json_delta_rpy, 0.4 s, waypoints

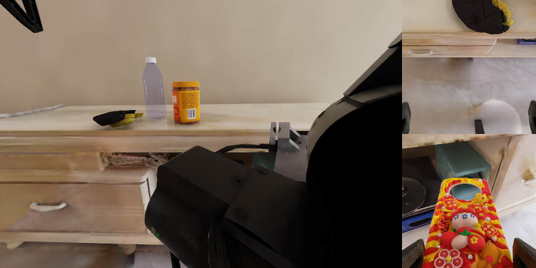R 235 -133 -67, 80 -43 -41, -43 -90 10, 74. L 269 266 188, 47 2 -88, 1 -100 -2, 98. Camera 54 -6 105, 95 3 -32, 3 -100 -2

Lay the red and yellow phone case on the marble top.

{"right": {"position": {"x": -17.4, "y": -79.7, "z": 94.7}, "rotation": {"roll": 1.8, "pitch": -7.3, "yaw": -1.5}, "grip": 0.56}, "left": {"position": {"x": 0.1, "y": 0.0, "z": 0.2}}}
